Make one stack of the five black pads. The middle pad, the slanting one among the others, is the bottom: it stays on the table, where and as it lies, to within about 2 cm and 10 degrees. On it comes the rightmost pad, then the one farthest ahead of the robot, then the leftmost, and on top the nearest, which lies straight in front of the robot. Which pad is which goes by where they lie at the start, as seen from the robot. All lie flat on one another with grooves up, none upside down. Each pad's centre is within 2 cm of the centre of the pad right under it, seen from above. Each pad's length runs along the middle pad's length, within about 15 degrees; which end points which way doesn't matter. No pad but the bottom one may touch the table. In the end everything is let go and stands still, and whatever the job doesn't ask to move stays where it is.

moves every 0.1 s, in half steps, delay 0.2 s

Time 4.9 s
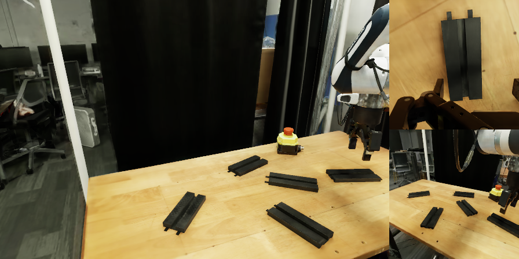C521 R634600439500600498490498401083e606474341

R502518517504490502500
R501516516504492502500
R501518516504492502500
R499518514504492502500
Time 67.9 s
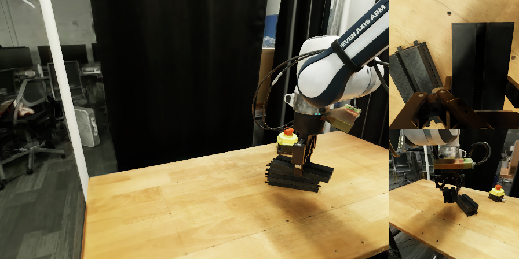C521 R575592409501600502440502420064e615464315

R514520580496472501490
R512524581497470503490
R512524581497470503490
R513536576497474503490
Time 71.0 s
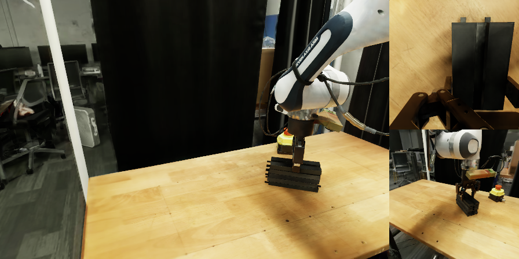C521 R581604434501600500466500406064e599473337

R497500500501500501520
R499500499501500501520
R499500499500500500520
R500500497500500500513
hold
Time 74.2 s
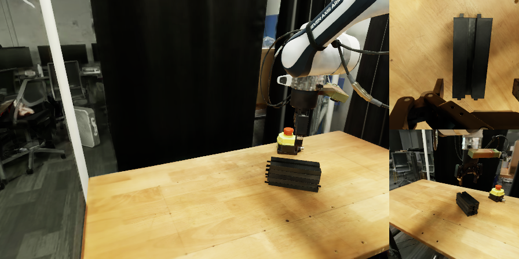C521 R581583435499600501468500405083e607468328

R500494497
R500494497
R501496499
R501496499
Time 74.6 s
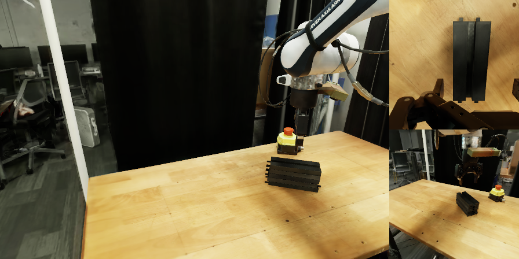C521 R581583434501600500467501406083e606468328

R500496497
R500496497
R500496497
R500496497
R500496497
R500496497
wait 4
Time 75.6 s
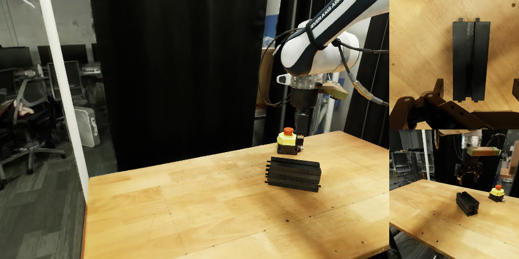C521 R581582434501600500467501406083e607468328

hold
hold
hold
hold
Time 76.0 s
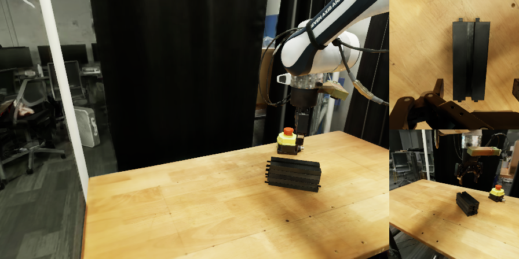C521 R581582434501600500467501406083e607468327

hold
hold
hold
hold
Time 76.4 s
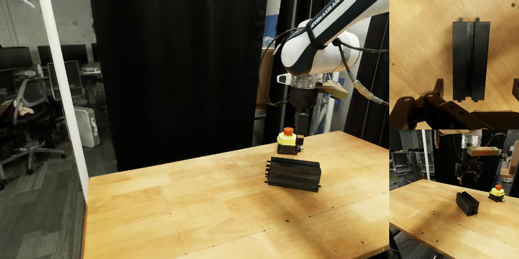C521 R581582434501600500467501406083e607468327

hold
hold
hold
hold
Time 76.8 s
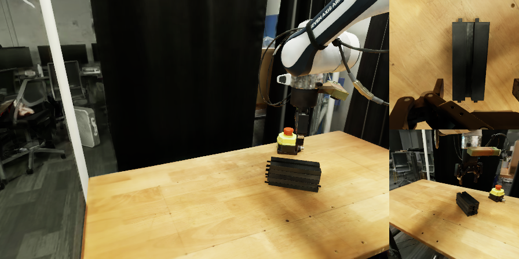C521 R581582434501600500467500406083e607468327

done
